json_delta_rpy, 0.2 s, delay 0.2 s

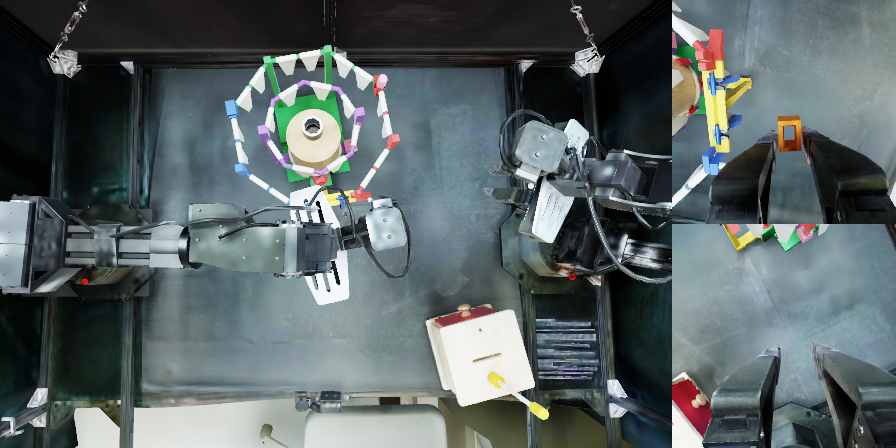R 90 -240 300, 21 48 -85, 92 -39 1, 24. L 4 3 254, 6 -22 -97, -97 -24 -1, 17. Camera -20 6 857, 9 -2 -100, -1 -100 2

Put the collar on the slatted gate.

{"left": {"position": {"x": 10.6, "y": -5.9, "z": -1.1}, "rotation": {"roll": 0.0, "pitch": 0.3, "yaw": -0.6}, "grip": 0.00}}
